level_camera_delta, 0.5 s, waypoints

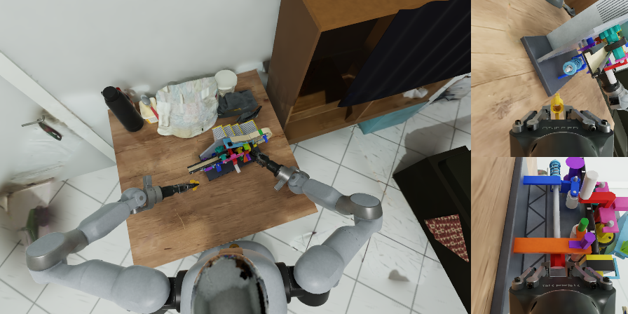R 49 1181 489, -81 -3 59, 1 -100 -4, 24. L -202 1205 321, 79 50 36, 58 -79 -20, 21. Camera 1264, -1 93 36, 100 1 0

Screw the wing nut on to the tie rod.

R498499499501499501476 L494495541519509474479
